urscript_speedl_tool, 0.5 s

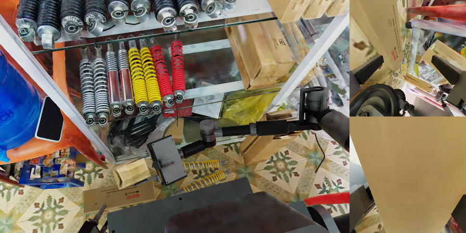R -133 757 171, -89 -13 -43, -36 -36 86, 62. L -291 1060 72, 31 38 87, -8 -90 42, 82. Camera 1210, 0 89 45, 100 0 0

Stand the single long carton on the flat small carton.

speedl(in_tool([-0.162, 0.008, 0.066, -0.29, -0.33, 0.70]), a=5) # right
rq_move(191) # right
speedl(in_tool([0.000, 0.000, 0.000, 0.00, 0.00, 0.00]), a=5) # left
rq_move(1) # left
